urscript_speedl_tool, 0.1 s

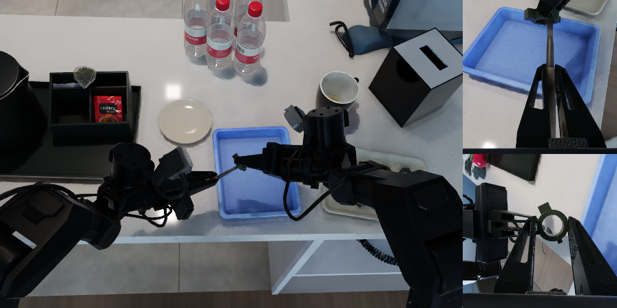R 83 762 391, -81 50 29, 57 79 23, 27. L 24 783 365, 87 31 38, 39 1 -92, 8. Camera 885, 7 88 47, 100 -8 0

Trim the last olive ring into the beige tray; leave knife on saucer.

speedl(in_tool([0.002, 0.007, 0.001, 0.00, 0.00, 0.00]), a=5) # right
rq_move(255) # right
speedl(in_tool([-0.022, -0.033, 0.032, 0.00, 0.00, 0.00]), a=5) # left
rq_move(255) # left
